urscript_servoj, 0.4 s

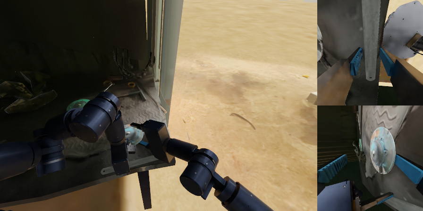R joints 131 -117 33 62 25 -35 -92, 514 199 57, 38 86 -35, -14 -32 -94, 91. L joints -133 -86 157 -118 -50 122 -32, 396 215 14, 0 1 -100, -87 -50 0, 34. Torso joints 548. Base. Head 14 41. Camera 146 21 563, 73 18 -66, 24 -97 0
servoj([2.2855, -2.0488, 0.5674, 1.0768, 0.4277, -0.6072, -1.6141]) # right
rq_move(2) # right
servoj([-2.3239, -1.5011, 2.7464, -2.0527, -0.8765, 2.1364, -0.5581]) # left
rq_move(161) # left
set_torso([0.548])
set_base([0.000, 0.000, 0.0000])
set_head([0.2484, 0.7191])

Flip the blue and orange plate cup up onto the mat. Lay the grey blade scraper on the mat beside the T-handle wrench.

servoj([2.3538, -2.0575, 0.4913, 1.0019, 0.4576, -0.5415, -1.5343]) # right
servoj([-2.3196, -1.4972, 2.7485, -2.0523, -0.8709, 2.1321, -0.5545]) # left
set_head([0.2476, 0.7163])
